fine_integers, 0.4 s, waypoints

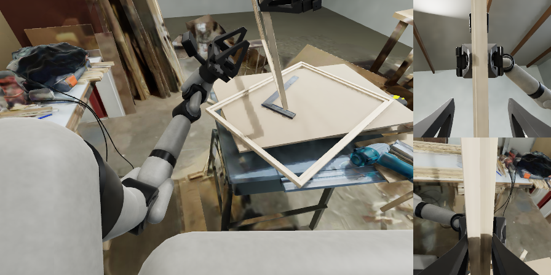R 545 -58 385, 5 91 -40, 99 1 13, 22. L 554 -24 312, -12 -64 76, -99 1 -15, 55. Base. Camera 62 61 499, 69 0 -73, 0 -100 -1
54531,-5804,38453,-14655,-16013,-10930,2157,55444,-2387,31198,4299,-6623,15423,5454,0,0,0

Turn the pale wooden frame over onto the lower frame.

54111,-19603,33782,-17392,-18869,-8254,0,54194,6966,25845,7438,-8932,14419,5598,0,0,17
